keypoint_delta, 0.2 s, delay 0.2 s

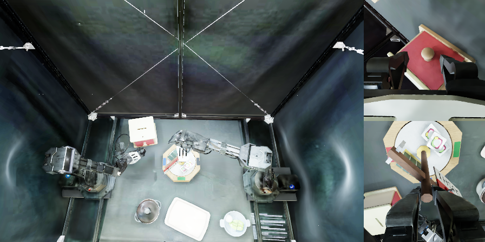R 8 1009 322, -1 100 0, -4 0 -100, 15. L -229 1164 381, 45 51 73, -72 69 -4, 48. Camera 1247, 1 90 44, 100 -1 0

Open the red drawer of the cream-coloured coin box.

R500500500500500485501500515 L501506512487512493492505506
